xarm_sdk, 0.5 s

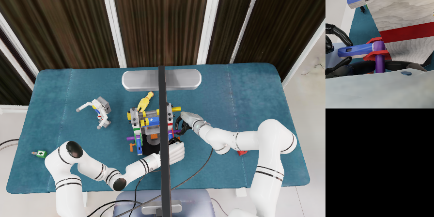R 440 -84 162, -22 69 -68, 96 5 -26, 14, tips -8 101 114, -25 114 146, -24 69 86, -40 74 74, -55 78 62. L 381 -58 160, 70 2 -71, 3 -100 0, 19, tips -13 97 116, 3 117 149, 10 72 83, 28 75 80, 45 79 71. Camera -43 0 1238, 49 -2 -87, -6 -100 -1
right.set_servo_cartesian([440.3, -84.2, 161.7, -159.3, -42.9, 78.8])
right.set_gripper_position(112)
right.move_thumb(-7.7, 100.9, 114.2)
right.move_index(-25.4, 113.8, 146.4)
right.move_middle(-23.9, 68.8, 85.9)
right.move_ring(-39.5, 74.4, 73.5)
right.move_little(-55.4, 77.6, 62.1)
left.set_servo_cartesian([380.8, -57.5, 159.8, 179.7, -44.8, 1.8])
left.set_gripper_position(151)
left.move_thumb(-12.9, 97.0, 116.0)
left.move_index(2.9, 117.3, 148.9)
left.move_middle(10.2, 72.4, 83.3)
left.move_ring(28.4, 75.3, 79.8)
left.move_little(45.0, 79.3, 70.7)

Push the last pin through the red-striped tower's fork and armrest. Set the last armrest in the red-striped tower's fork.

right.set_servo_cartesian([438.9, -79.0, 161.5, -158.9, -43.8, 79.4])
right.set_gripper_position(0)
right.move_thumb(-7.8, 100.7, 114.6)
right.move_index(-25.4, 113.5, 146.3)
left.set_servo_cartesian([379.3, -58.1, 160.1, 179.7, -44.6, 1.9])
left.set_gripper_position(0)
left.move_thumb(-12.9, 96.8, 116.5)
left.move_index(2.9, 116.4, 148.7)
